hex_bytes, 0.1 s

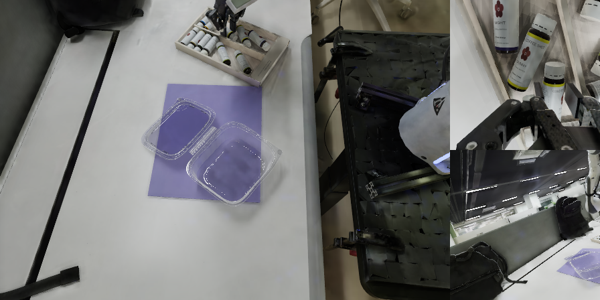R 2 643 717, 0 100 0, -78 0 -63, 32. Camera 668, -1 90 45, 100 1 0

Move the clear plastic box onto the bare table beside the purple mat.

81B8157618027F57BEA18
